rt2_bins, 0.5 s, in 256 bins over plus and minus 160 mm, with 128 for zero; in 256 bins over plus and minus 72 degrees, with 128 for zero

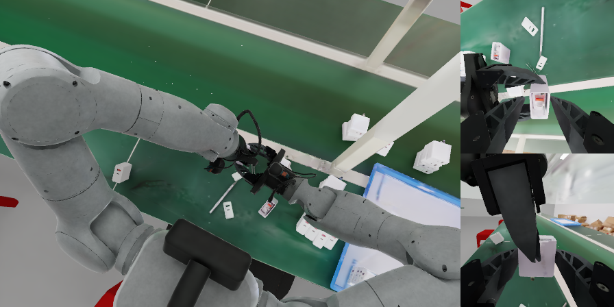R 325 58 169, 17 98 -13, 99 -16 3, 55. L 323 62 189, 23 -18 -95, 18 97 -15, 43. Camera 79 -28 1014, 26 14 -95, 46 -89 0

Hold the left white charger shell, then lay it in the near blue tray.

0 128 128 128 128 128 128 206 127 129 134 128 128 129 107
